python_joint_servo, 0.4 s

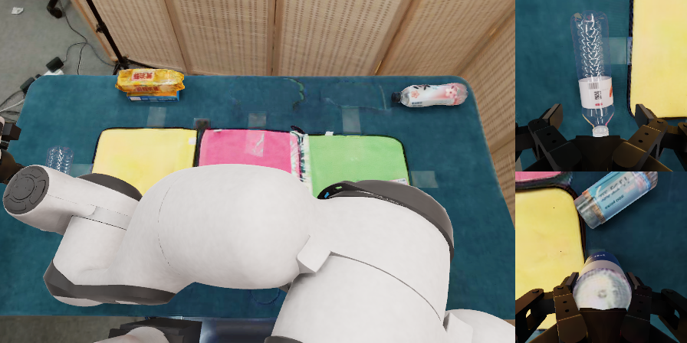R joints 35 32 32 -108 -26 134 125, 272 324 105, 3 0 -100, -100 -2 -3, 53. L joints 29 3 12 -145 -5 149 -4, 360 553 123, 5 0 -100, 5 -100 1, 85. Camera 154 0 849, 36 4 -93, 9 -100 0
right.servo_j([0.612, 0.565, 0.566, -1.884, -0.447, 2.342, 2.189])
right.gripper.move(0.053)
left.servo_j([0.503, 0.044, 0.205, -2.526, -0.081, 2.602, -0.063])
left.gripper.move(0.085)

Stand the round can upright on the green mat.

right.servo_j([0.465, 0.387, 0.647, -1.989, -0.295, 2.281, 2.029])
right.gripper.move(0.012)
